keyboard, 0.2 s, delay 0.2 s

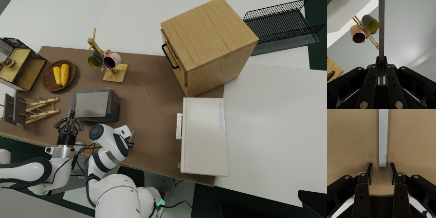R -353 896 107, 0 100 -3, 97 0 -23, 34. L -571 670 245, 1 -1 100, -80 -60 1, 9. Camera 921, -14 93 34, 99 15 0

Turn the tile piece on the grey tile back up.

R> f2 x1 L> f24 s2 j10 x9
